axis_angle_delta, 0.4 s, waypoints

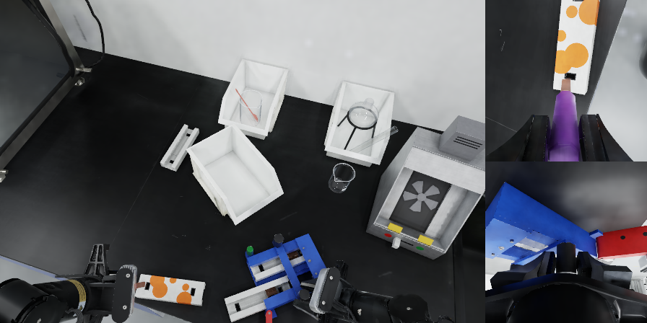R 331 -96 66, 8 71 -70, -99 10 0, 22. L 218 250 147, 33 -11 -94, -92 -27 -29, 17. Camera 171 -8 790, 51 16 -84, 30 -95 1

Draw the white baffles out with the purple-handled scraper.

right position: 0.0 0.0 0.0; rotation: -0.51 -0.83 0.21 0.1; gripper: 0.0
left position: 0.3 -0.1 -0.5; rotation: 0.03 0.96 0.26 1.5; gripper: 0.0
